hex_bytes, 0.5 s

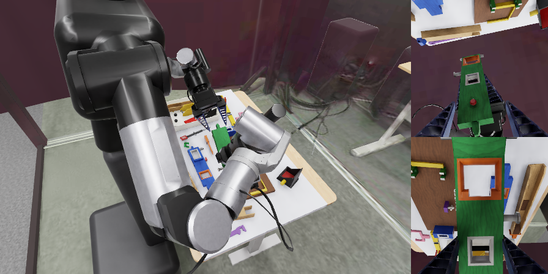R 77 637 507, -15 91 38, -92 1 -39, 52. L 41 603 631, 39 49 -78, 92 -18 35, 63. Camera 821, 0 72 69, 100 0 0

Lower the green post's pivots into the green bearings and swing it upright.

80A7FD800800800800E3B6FC7AD8AD85C7526AE623
